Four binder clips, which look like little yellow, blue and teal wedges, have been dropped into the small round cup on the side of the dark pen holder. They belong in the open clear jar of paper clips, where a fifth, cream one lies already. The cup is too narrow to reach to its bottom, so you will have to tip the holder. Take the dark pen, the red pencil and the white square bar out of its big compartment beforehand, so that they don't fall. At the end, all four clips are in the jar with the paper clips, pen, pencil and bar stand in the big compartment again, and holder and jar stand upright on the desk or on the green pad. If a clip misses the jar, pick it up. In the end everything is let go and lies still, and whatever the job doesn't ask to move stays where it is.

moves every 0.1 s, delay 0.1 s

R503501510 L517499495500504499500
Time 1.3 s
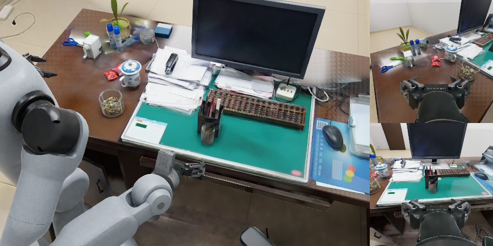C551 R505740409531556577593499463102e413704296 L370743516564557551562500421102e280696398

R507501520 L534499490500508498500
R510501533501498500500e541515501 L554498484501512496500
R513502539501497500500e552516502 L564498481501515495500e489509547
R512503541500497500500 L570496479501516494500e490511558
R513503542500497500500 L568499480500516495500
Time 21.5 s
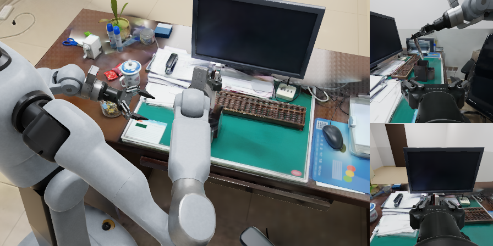C551 R527716478529540587595501468025e503685321 L475739458594531485484499401101e314729464

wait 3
R500514499
R499528498
R498545495
R498551495
R498554494
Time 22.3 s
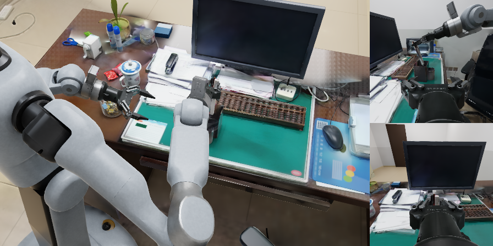C551 R527727477529539587595500468025e502688321 L475739458594531485484499401101e314729464

R498552494
R499537495e491517501
R500523496e492513500
R501511499
R502508499
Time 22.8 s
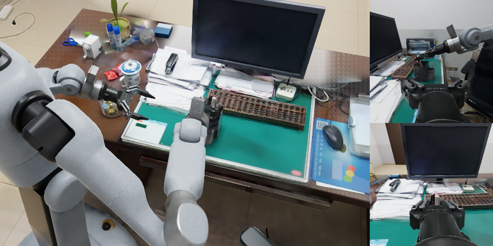C551 R526745476529541587595500468025e499694321 L475739458594531485484499401101e314729464

R500505499
R500503499
hold
hold
hold
R500500499500500500532
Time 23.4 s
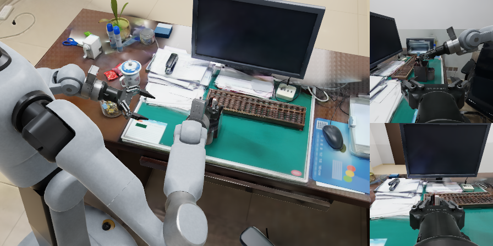C551 R527746475529540587595500468025e498695322 L475739458594531485484499401101e314729464

R500500499500500500532
R499500498500500500524
R499499497500500500507
R495490487
R492480477
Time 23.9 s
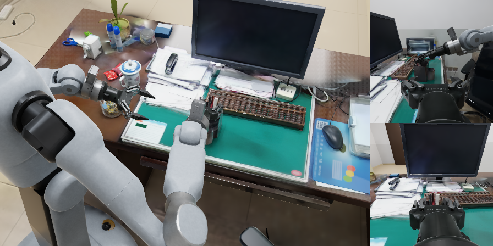C551 R526746474529541587595501468054e498692320 L475739458594531485484499401101e314729464

R494475461
R497475449
R501482445
R502487448
R502493458
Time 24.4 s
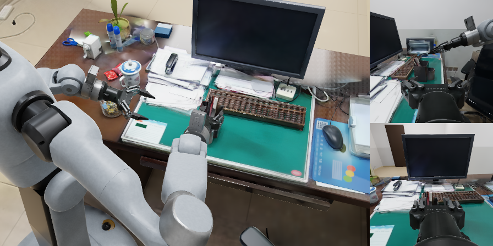C551 R526734453530539587594502467054e500661309 L475739458594531485484499401101e314729464

R502497467497499499500
R499500483
R499502494e502487505
R497501499e502495504
hold
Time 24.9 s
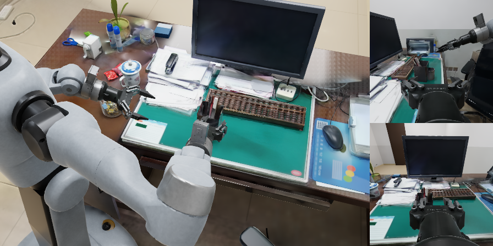C551 R527733442529540587595500468054e501639312 L475739458594531485484499401101e314729464

hold
hold
hold
hold
hold
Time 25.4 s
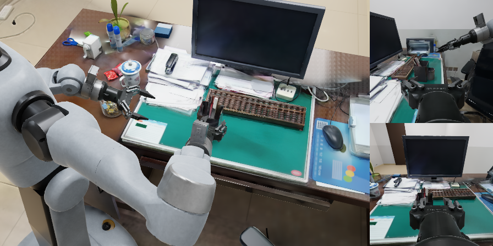C551 R527733442529540587595500468054e502638312 L475739458594531485484499401101e314729464

hold
hold
hold
hold
hold
